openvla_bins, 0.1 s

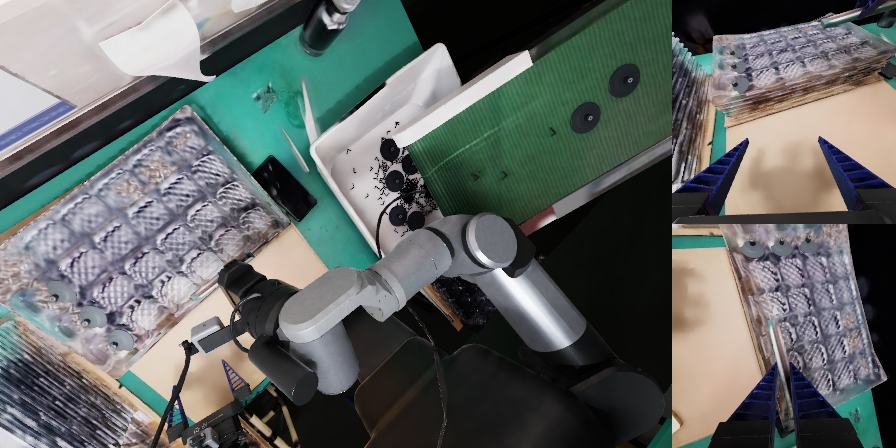R -214 102 561, -73 -9 68, -31 -84 -44, 18. L -296 332 644, -48 -81 33, 87 -40 29, 103. Camera 753, 36 13 -93

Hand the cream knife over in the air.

141 146 142 138 138 113 0 128 128 128 128 128 128 255
